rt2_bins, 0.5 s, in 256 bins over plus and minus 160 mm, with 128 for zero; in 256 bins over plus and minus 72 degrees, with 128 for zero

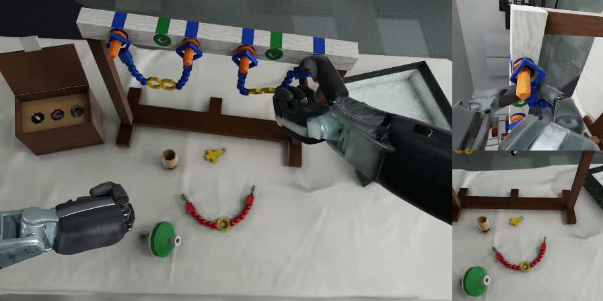R 480 -150 330, 97 13 -19, -18 -9 -98, 16, tips 9 21 126, 9 69 143, -2 35 87, -18 32 83, -36 29 82. L 307 136 197, 58 -20 -79, -32 -95 0, 23, tips -8 13 126, -5 66 144, 4 34 85, 21 31 80, 37 31 78. Camera 154 1 757, 40 -7 -91, -1 -100 7

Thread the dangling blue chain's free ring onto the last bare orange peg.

0 128 128 128 128 128 128 133 128 122 128 128 136 129 128 128 128 128 128 128 128 128 128 128 128 128 128 128 128 180 128 128 128 128 128 128 128 128 128 128 128 128 128 128 128
